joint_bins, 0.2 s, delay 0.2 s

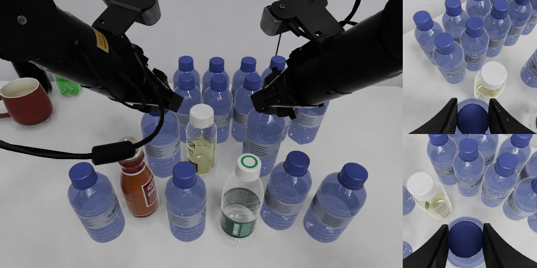R joints 30 87 -60 0 28 -3, 354 -114 201, 56 33 -76, 50 -87 -1, 29. L joints -38 92 -68 0 27 1, 361 49 201, 54 -41 -74, -60 -80 0, 29. Camera 34 -16 440, 72 0 -70, 1 -100 1

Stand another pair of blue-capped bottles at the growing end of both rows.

129 127 125 126 130 130 24 138 139 112 130 133 126 26
